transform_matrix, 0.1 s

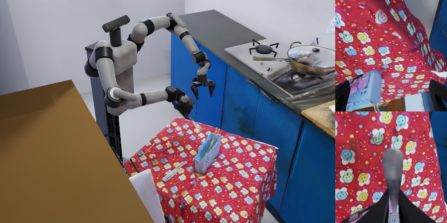R 384 88 183, -4 32 -95, 28 91 30, 11. L 374 305 184, 30 -21 -93, 57 82 0, 89. Camera 1190 -1269 1278, -47 68 -56, 82 57 0
right matrix: -0.960 0.278 -0.041 0.384 0.251 0.913 0.320 0.088 0.126 0.297 -0.946 0.183; gripper: 0.011
left matrix: -0.765 0.567 0.305 0.374 0.527 0.824 -0.208 0.305 -0.369 0.001 -0.930 0.184; gripper: 0.089

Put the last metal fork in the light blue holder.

right matrix: -0.863 0.501 -0.069 0.403 0.446 0.818 0.362 0.089 0.238 0.281 -0.930 0.209; gripper: 0.000
left matrix: -0.766 0.567 0.304 0.374 0.527 0.824 -0.208 0.305 -0.368 0.001 -0.930 0.185
